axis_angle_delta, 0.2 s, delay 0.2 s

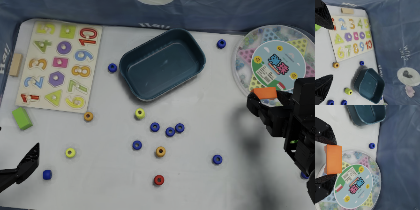R 447 -248 127, 68 12 -72, 18 -98 0, 60. L 267 333 222, 78 -22 -59, -28 -96 -2, 92. Camera 193 16 878, 25 2 -97, 10 -100 0

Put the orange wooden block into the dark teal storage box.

right position: 2.3 4.7 0.5; rotation: -0.06 -0.04 1.00 2.2; gripper: 4.9
